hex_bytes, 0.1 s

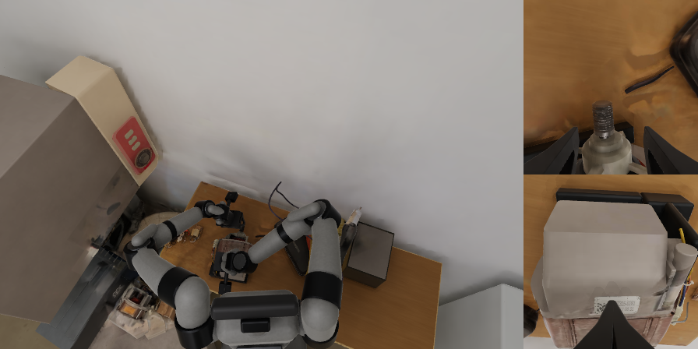R -142 1205 336, -3 97 22, -99 -5 11, 0. L -123 1241 517, 40 90 15, 90 -36 -23, 44. Camera 1366, -2 85 52, 100 2 0

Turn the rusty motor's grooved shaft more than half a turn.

8017FB7FC800800800FFF80D80481B7EA81C7C3832
